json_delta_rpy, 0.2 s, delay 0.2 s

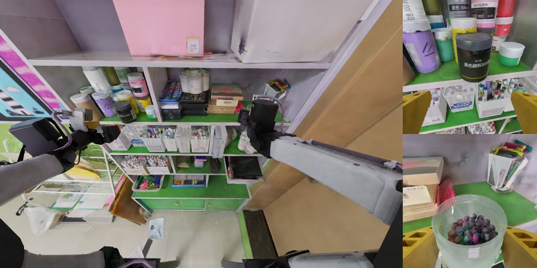R 489 -230 332, 93 -31 -19, -31 -95 2, 63. L 420 407 313, 97 -17 -15, -17 -99 0, 94. Camera 42 7 610, 74 0 -67, 0 -100 1

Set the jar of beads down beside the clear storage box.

{"right": {"position": {"x": -1.5, "y": 17.4, "z": -2.0}, "rotation": {"roll": 0.1, "pitch": -0.3, "yaw": 3.7}, "grip": 0.54}, "left": {"position": {"x": 0.4, "y": 0.6, "z": -0.1}}}
